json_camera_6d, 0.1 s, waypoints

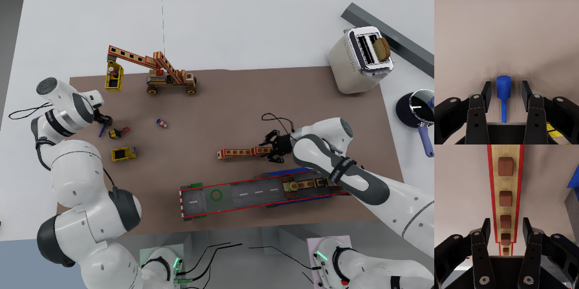R 200 26 882, -58 22 78, 8 97 -22, 47. L -538 -106 963, -1 23 97, 97 25 -5, 43. Camera 934, 1 -23 -97
{"right": {"position": [0.200, 0.026, 0.882], "rotation": [0.812, 0.070, 0.580, 0.075, 0.972, -0.222], "gripper": 0.047}, "left": {"position": [-0.538, -0.106, 0.963], "rotation": [0.257, -0.940, 0.225, 0.966, 0.252, -0.055], "gripper": 0.043}}

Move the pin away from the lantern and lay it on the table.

{"right": {"position": [0.201, 0.027, 0.881], "rotation": [0.813, 0.074, 0.578, 0.067, 0.973, -0.219], "gripper": 0.047}, "left": {"position": [-0.540, -0.108, 0.960], "rotation": [0.266, -0.939, 0.217, 0.964, 0.257, -0.066], "gripper": 0.043}}
